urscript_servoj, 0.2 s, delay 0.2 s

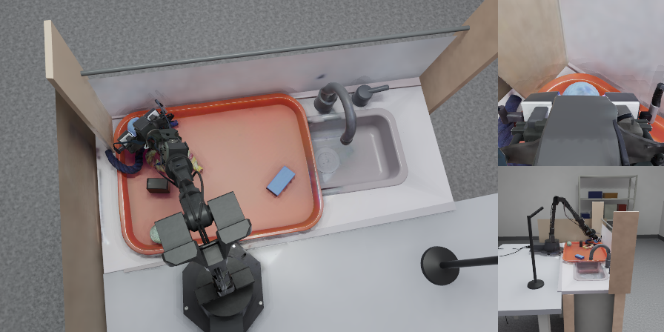R joints 19 8 43 110 18 -127, 319 158 115, 54 48 -69, 67 -75 0, 36. Camera 0 1 947, 26 -7 -96, -7 -100 5
servoj([0.3297, 0.1385, 0.7455, 1.9157, 0.3216, -2.2128])
rq_move(33)

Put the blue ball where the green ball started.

servoj([0.3440, 0.1967, 0.7352, 2.0222, 0.3491, -2.3219])
rq_move(255)
